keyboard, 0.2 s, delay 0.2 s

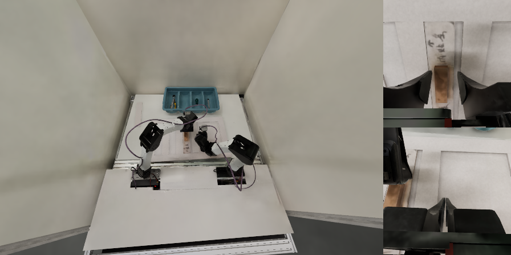R 88 907 468, -7 41 91, 100 -1 8, 3. L -29 915 524, -3 86 51, 100 0 7, 54. Camera 968, 1 86 51, 100 -1 0

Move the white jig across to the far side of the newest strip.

R> x1 L> a1
